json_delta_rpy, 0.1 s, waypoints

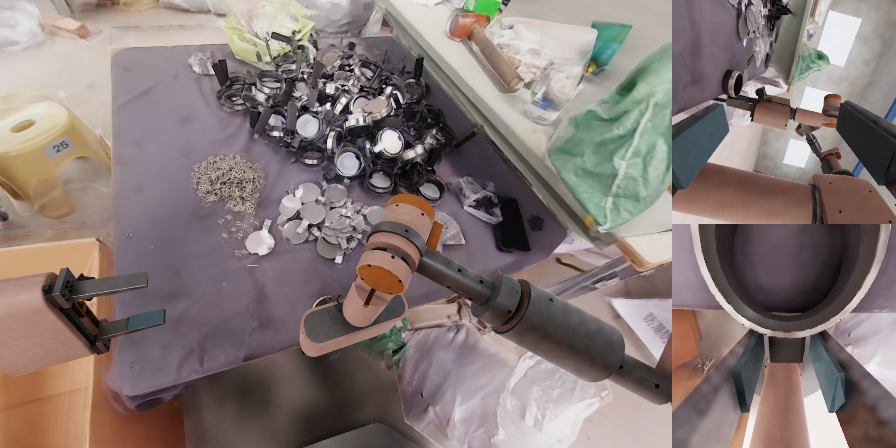R 399 12 21, 0 1 -100, 6 -100 -2, 31. L 485 270 157, 5 -100 -7, 25 -6 97, 76. Camera 307 117 575, 49 -25 -83, -27 -96 13

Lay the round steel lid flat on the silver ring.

{"right": {"position": {"x": -0.5, "y": -0.2, "z": 8.0}, "rotation": {"roll": -0.5, "pitch": -0.4, "yaw": 0.6}, "grip": 0.50}, "left": {"position": {"x": 0.4, "y": 0.2, "z": 0.0}, "rotation": {"roll": 0.1, "pitch": 0.1, "yaw": 0.1}}}
